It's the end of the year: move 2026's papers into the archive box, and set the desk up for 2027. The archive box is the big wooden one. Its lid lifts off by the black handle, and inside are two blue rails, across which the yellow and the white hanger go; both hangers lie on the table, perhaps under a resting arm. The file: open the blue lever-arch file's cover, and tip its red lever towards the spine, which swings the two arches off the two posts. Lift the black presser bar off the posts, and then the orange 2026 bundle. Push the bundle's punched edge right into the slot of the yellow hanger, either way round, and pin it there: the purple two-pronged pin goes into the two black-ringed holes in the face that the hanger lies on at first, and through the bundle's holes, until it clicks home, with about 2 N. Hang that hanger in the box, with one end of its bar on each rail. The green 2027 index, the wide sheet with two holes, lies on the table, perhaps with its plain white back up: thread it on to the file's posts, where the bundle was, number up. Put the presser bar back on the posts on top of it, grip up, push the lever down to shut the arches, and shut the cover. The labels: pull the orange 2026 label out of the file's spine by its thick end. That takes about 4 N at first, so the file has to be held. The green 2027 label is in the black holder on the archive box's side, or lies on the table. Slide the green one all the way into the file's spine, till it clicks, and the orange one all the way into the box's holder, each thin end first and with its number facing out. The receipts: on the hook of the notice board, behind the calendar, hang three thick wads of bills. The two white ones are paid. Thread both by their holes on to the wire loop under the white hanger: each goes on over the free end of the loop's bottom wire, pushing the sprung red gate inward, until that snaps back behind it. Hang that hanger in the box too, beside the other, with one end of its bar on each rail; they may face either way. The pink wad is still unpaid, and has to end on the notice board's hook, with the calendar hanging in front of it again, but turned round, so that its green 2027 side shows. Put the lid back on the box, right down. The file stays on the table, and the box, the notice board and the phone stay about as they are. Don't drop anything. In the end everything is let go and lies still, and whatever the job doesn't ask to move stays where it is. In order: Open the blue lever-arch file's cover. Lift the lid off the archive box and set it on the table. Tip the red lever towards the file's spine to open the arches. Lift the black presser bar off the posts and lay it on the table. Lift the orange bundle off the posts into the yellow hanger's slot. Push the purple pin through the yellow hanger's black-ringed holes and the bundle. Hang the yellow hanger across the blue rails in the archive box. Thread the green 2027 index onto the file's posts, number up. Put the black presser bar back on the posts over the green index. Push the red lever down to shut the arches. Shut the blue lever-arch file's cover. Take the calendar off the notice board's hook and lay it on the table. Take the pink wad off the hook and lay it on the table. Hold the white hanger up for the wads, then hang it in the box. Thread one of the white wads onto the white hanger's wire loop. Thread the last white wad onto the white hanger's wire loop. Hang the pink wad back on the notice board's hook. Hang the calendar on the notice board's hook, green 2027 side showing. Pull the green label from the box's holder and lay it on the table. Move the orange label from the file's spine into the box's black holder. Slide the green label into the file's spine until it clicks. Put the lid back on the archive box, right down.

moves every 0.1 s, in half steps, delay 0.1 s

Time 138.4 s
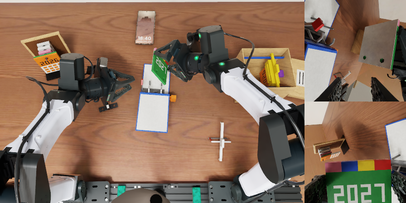C570 R506682350427558537554581478080 L484679330583545533534412532033

R502534537516494442490 L457528515510512552500
R504534537514494441490 L457526515507514554500
R504534537513496443490 L459526514507514554500
R506534537511496443490 L460528512505514554500
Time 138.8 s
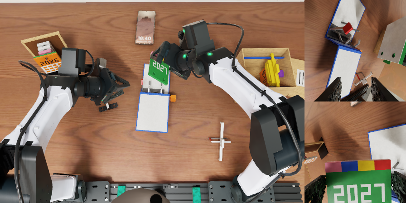C570 R506688352445575535575563482080 L478686329571566524558426533033

R508536536510496441490 L456532509503512555500
R508534538510496441490 L456532509499512555500
R510534538510498441490 L454532509497510556500
R510534536510498441490 L452532510497508556500
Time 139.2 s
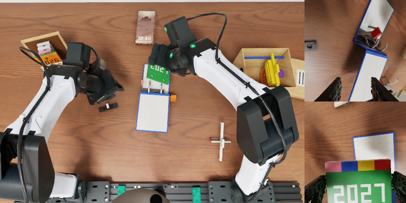C570 R506693354466588533590540486080 L472692328552584516578446532033

R511534534509500443490 L452532508495506556500
R513534535509500443490 L450532508493504556500
R513532535509502443490 L450530508493504556500
R514534525507502457490 L450530508493506556500
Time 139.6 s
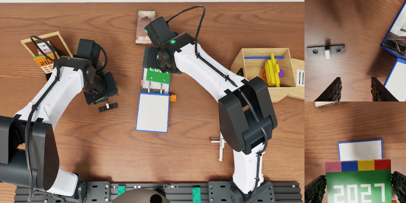C570 R506699356491594533598514488080 L466700327529595507590470531033

R516536513505502470490 L450528508495506556500
R515528509503502480490 L463528504497504540500
R511522508504500487490 L473524502500502526500
R505524507502500488490 L482520497500500514500
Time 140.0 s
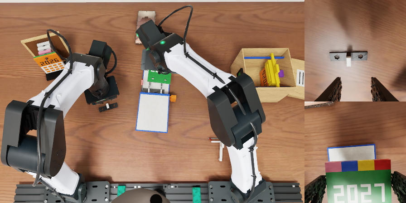C570 R507702358502594535599502487080 L461706326507600501596493528033

R503526505502498490490 L489522492498500510500
R502528500500498490490 L492524485497500508500
R502526500499498492490 L492520485497500506500
R502528502499498492490 L494518487
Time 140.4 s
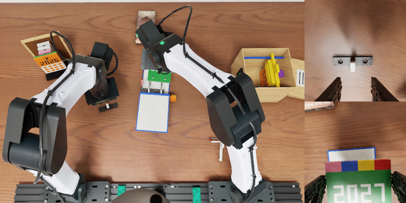C570 R507703359503593537599502487080 L460708326504600502596496527033

R499528506501500492490 L496518489
R499530506501500492490 L498522489
R499530506501500492490 L498522489495500505500
R500528502501500492490 L496516489495500505500
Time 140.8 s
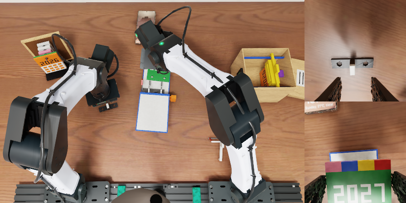C570 R506703360502592538599503488080 L460710326504600503596496527033

R502526500500500490490 L494510489
R505526497498500489490 L493506491
R504524499498500489490 L495506491
R504522499499500492490 L495506491
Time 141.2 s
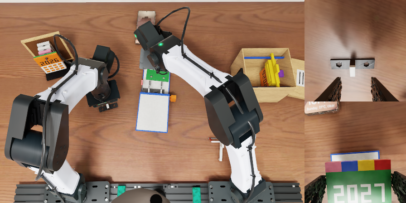C570 R506704361502592539599503488080 L460712326503600501596497527033

R504522499499500492490 L495504493
R504518499499500494490 L497504495
R502512500
R502506500
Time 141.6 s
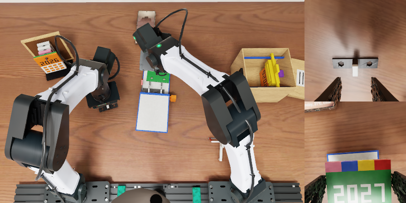C570 R506706360505592539599500488080 L459712325502600501596498526033

hold
hold
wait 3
R499508496498498500490 L494510501500494500500
R497516493496496499490 L489522502500492500500
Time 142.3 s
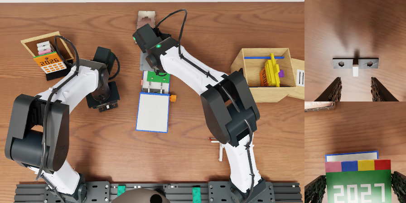C570 R506707360506592539599499488080 L459712325501600501596498527033

R497514493496496499490 L488520500498492500500
R497516495496496499490 L490524496496494499500
R496514499 L492522501
R496512499 L492520501
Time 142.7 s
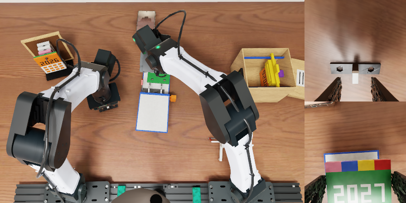C570 R506708360506592538599498489080 L459716325502600501596498528033

R496510499 L492518499
R496504499 L492516501
R496504499 L492516501
R496504499 L492516499
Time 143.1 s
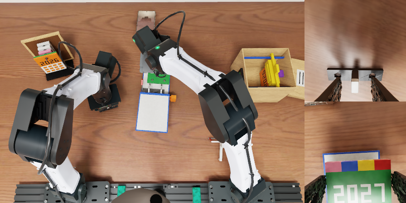C570 R506709360506592538599497490080 L459719325502600501596498528033

R496504499 L494512497498500500500
R496502499 L498506498498502500500
hold
hold
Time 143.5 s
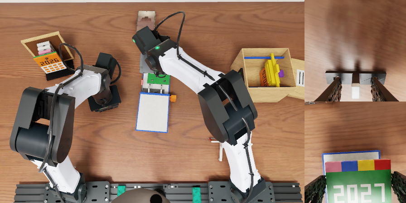C570 R506710360506592537599497490080 L459720325501600501596498528033

hold
hold
hold
hold
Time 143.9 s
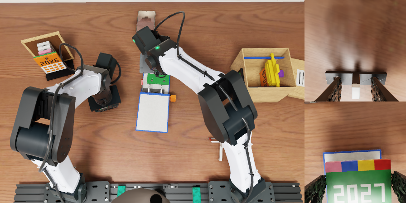C570 R506710360506593537599498490080 L459720325501600501596499528033

R493496503502498502490 L500500502500502500468
R489494504503498505490 L500500502500502500468
R483492505505498507490 L500500502500500500489
R488494502 L500498502500500500494
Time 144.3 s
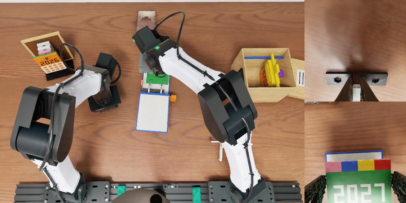C570 R505710360504592538600500491080 L459721324501600500596499528007

R492496497 L500498502500500500494
R497498495 L500498502500500500494
R499498496
R501498496
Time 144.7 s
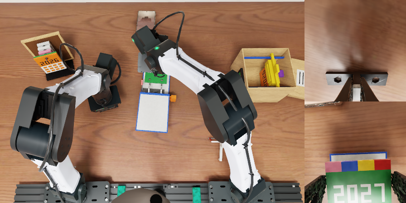C570 R504709361502592539600501491080 L459721324501600500596499527007

R501498496
R501498496
R501496496
R500494498 L501498504
R500494500 L501498504
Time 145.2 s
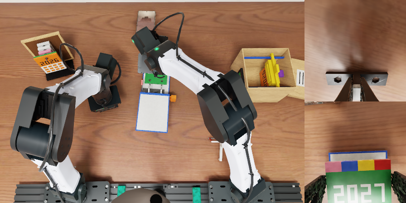C570 R504710360503592538600501491080 L459721324501600500596499527007

R500490502
R500490502
R500492502
R500492502
R500492502
R500492502
R500492502
R500492502
R500492502
R500494502
R500496502
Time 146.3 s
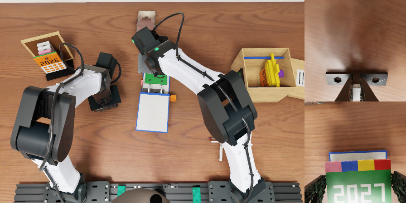C570 R504710360502592539600501491080 L459720325501600501596499527007

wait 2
R500504500
R500506500498500500490
R500510500
R500512500
R500512500
R500512500
R500512500
R500512500
R500510500
R500510500
R500510500
R502510500
R502510500
R500510500
R500510500
R502508500
hold
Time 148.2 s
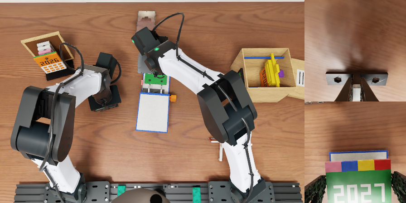C570 R504710360502592538600501492079 L459720325501600501596499527007

hold
hold
R500512502
R500520502
R500528498
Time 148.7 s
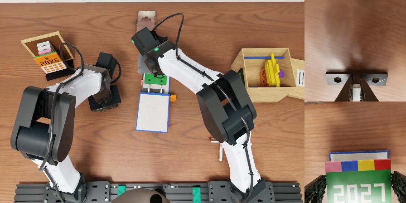C570 R503711360502592538600501492079 L459720325501600501596499527007

R503528496
R505530493
R506530491
R508532491
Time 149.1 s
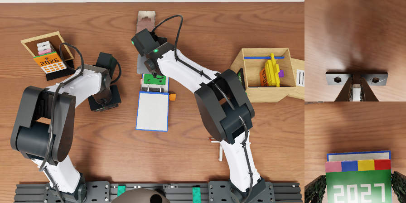C570 R503713361501592539600502492079 L459720325501600501596499527007

R508532491
R508530491
R508524489
R508518489
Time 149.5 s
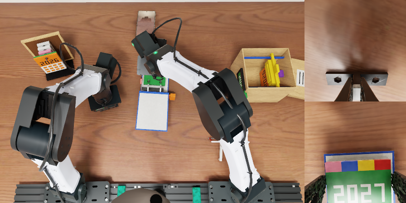C570 R503716362501592539600502492079 L459720325501600501596499527007

R508516489
R508514489
R508514489
R508514489
R508512491
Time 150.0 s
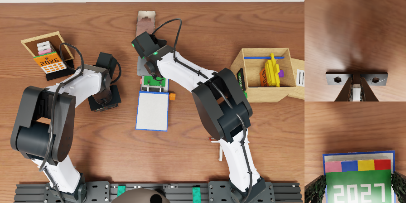C570 R503717361501592539600502492079 L459720325501600501596499527007

R505508495
R505506495
R505506495
R505506495
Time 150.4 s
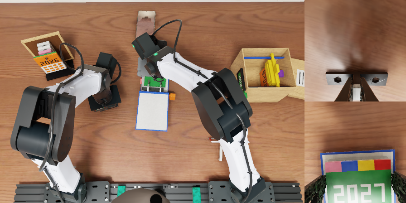C570 R503717361501592539600502492079 L459720325501600501596499527007

R503504496
R503502496
hold
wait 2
R502502498500500498514 L501484508504500499494
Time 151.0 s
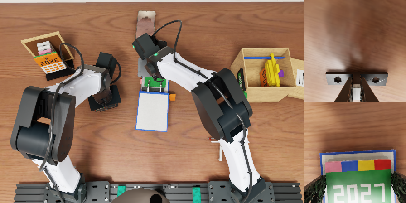C570 R503718361502592539600502491079 L459720325501600501596499527007

R502502498500500498514 L504470515507500497494
R502500498500500498513 L505460521509500497494
R497494506 L507458521511500496494
R497494506 L504470515509500497494
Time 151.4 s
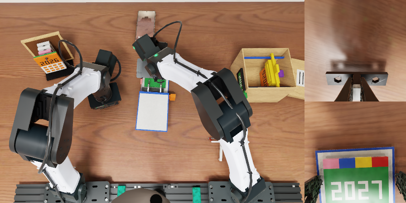C570 R504719360503593538600501491093 L460717327502600503596497527007

R497494506 L500478500502500498494
R495494505 L497482493498500500494
R495494505 L497480491498500500494
R495494503 L497478495498500500494
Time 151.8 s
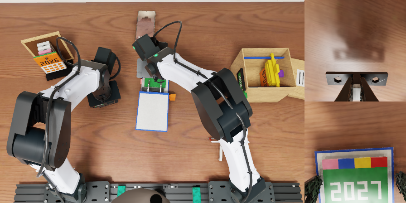C570 R504719360503593538600500491093 L460714326502600503596497527007

R495494503 L497478493
R495496503 L497480493498500500494
R497496504 L499484496
R497496504 L500488502
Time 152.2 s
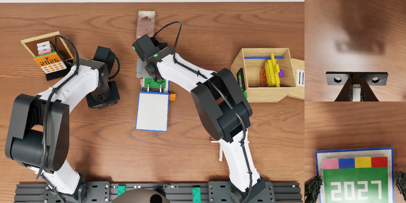C570 R504719360503592538600500491093 L459712325501600500596499527007

R497496504 L499490504
R497496504 L500492502
R497496504 L500492502
R495496503 L500492502
R497496504 L500494502
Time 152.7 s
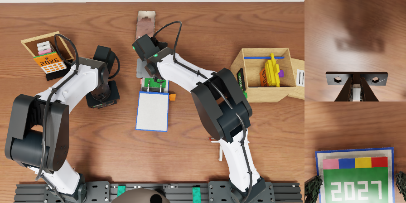C570 R504719360503592538600500491093 L459711325501600500596499527007

R497496504 L500496502
R497496504
R497496504
hold
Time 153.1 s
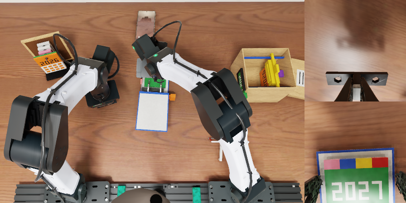C570 R504718360503592538600501491093 L459711325501600501596499528007

hold
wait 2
R495472505504500503500
R490444513507500505500
R489434514507500505500
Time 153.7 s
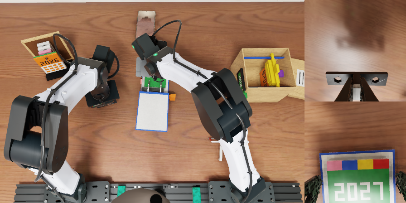C570 R503717361502592539600501491093 L459711325501600501596499527007

R494414509507500505500
R497396504507500505500
R497402504507500505500
R524420500509500506500 L506488503
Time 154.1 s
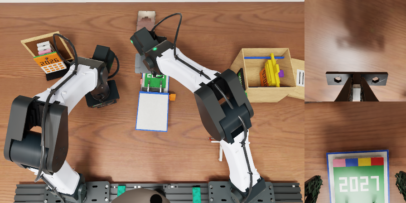C570 R503710361503592538600500491093 L459711325501600501596498527007

R555448489506500503500 L512478504
R585472476 L517470509
R581486479 L517476507502502498494
R582486473498500500500 L531474509500504498494
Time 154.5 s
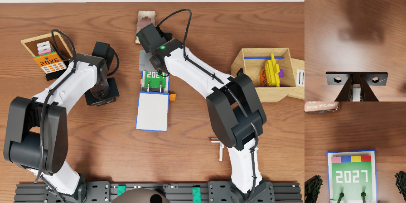C570 R509704360502591541600502491093 L459707326501600500596499527007

R579484462 L547470512496508499494
R582478455 L562466518496512497494
R569476465 L554484515494508497494
R567482460 L559498514492510499494
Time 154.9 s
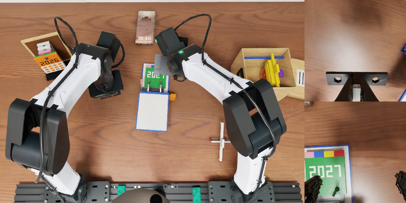C570 R521703355504591541600500490093 L465698329502600502597497523007

R569490453498496502500 L570500516490514498494
R579496440 L585494524492520497494
R556492458 L564502515494514497494
R552494454 L562508514494516499494
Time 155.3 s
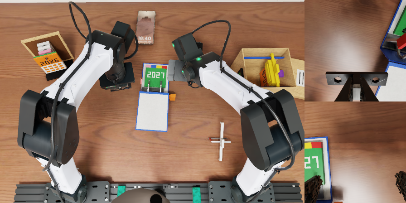C570 R532703349504592540600500490093 L474694334504600501599496515007

R555500446 L568510517492518501494
R568504432 L585510526494522499494
R566512430 L589516527494524499494
R557520426497498504500 L587522527494524499494
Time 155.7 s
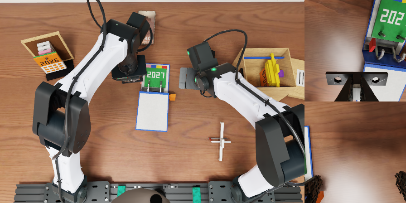C570 R541703342504591541600500490093 L484691339505600501600495507007

R553530422493498503500 L587528527494522501494
R538524439493498503500 L565530513494518501494
R520512463 L561548512494516499494
R507502481 L557560511496514499494
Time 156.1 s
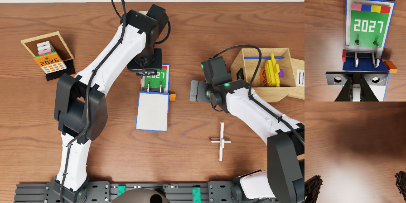C570 R548707332505592538599499490093 L496691344506600501600494497007

R504500487 L559570514496514501494
R506500487 L554568507494512501494
R506500487 L533562497493510505494
R504500488 L514556490494506509494
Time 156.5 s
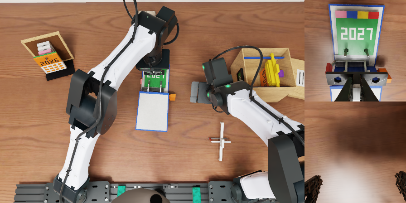C570 R548707332504592538600500491093 L502697347507600500600493493007

R501500492 L504552487494506511494
R501502496 L503552482492506511494
L501558480492506511494
L503564480492506511494
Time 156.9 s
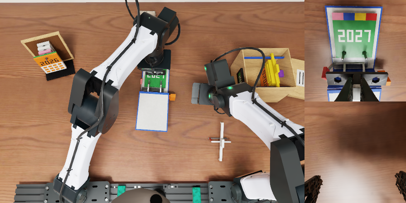C570 R549707331503592538600501491093 L502698347507600501599493492007

L502564478492506513494
L507558485496506512494
L510554489498506510494
L506552487496506510494
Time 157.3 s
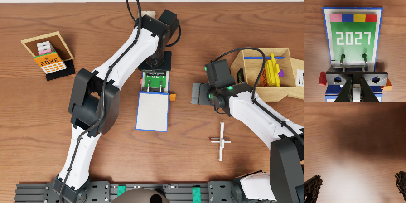C570 R549707331502592538600501491093 L503700348507600503599493491007

L503550482494504511494
L499548480492504511494
L501548480492504511494
L501548480492504511494
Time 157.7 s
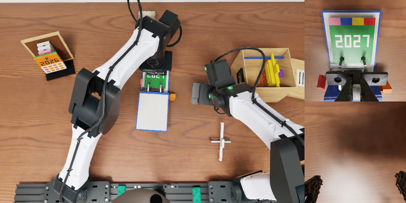C570 R549707331502592538600501491093 L504700348507600504599494490007

L501546480492504511494
L501540484492504509494
L499528492495502505494
L498512498
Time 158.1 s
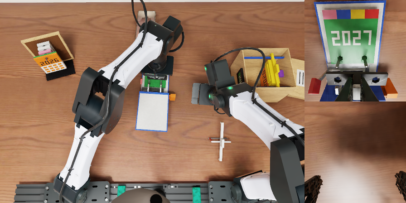C570 R549707331502592538600501491093 L504705346503600500599497489007

hold
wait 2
L498504500500498502494
L494510499
L492514499501496504494
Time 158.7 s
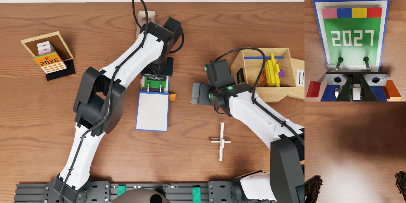C570 R549707331502592538600501491093 L504707346502600500599498488007

L490514498499496504494
L494508501
L498502502
hold
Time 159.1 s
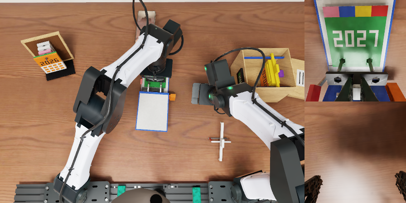C570 R549707331502592538600501491093 L503708346500600500599500489007

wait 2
L498506502
L498512502502496502494
L496510501
L496508499
L498504498
hold
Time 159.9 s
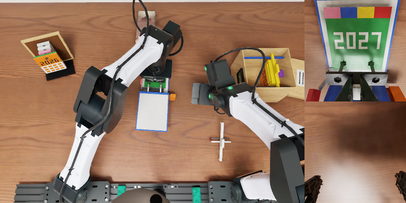C570 R549707331502592538600501491093 L502710346499600501599501489007

hold
hold
hold
L500502498
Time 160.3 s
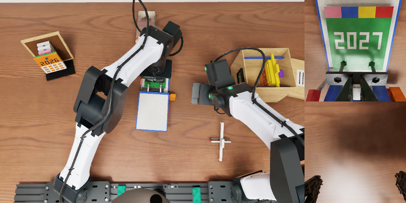C570 R549707331502592538600501491093 L502710346499600501599501490007

L500504498
L500504498
L502506498
L502506500
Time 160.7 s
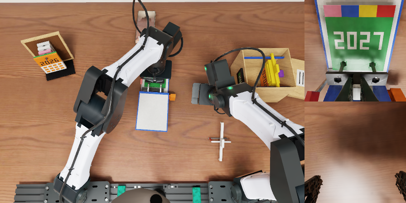C570 R549707331502592538600501491093 L502711346499600501600501490007

L500506500
L500504500
hold
hold
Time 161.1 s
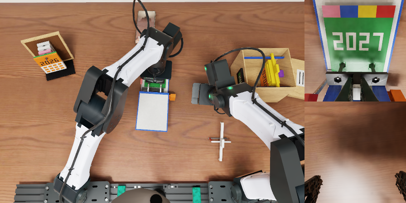C570 R549707331502592538600501491093 L502711346499600501600501490007

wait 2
L500512500
L500518500
L498520498
L496514497
L498512500
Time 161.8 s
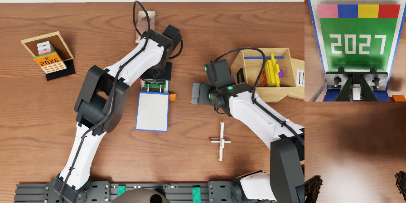C570 R549707331502592538600501491093 L502714346499600501600501490007

L500512500
L500516500
L498516500
L498510500
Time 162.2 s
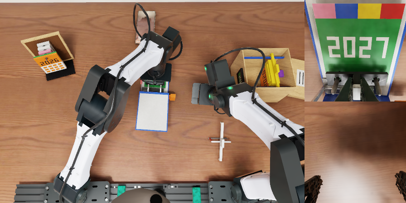C570 R549707331502592538600501491093 L502716346499600501600501490007

hold
hold
hold
L500500500500500500514
L500500502500500500511
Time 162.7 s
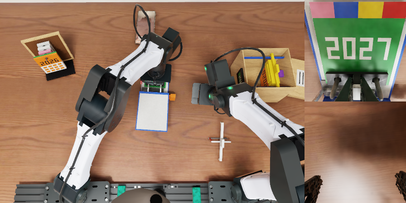C570 R549707331502592538600501491093 L502717346499600501600501490008

L500500500500500500508
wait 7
L505466507503500496500
L510434514507500493500
L512404516510500491500
